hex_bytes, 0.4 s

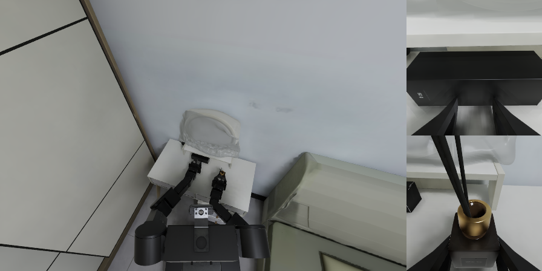R 132 1148 535, 30 26 92, 95 -1 -31, 45. L -45 1188 687, 34 28 90, 94 1 -35, 40. Camera 1206, 0 78 63, 100 1 0

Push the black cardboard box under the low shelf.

7F9AD87E78BF8077D2A6C85F80093480080080099C
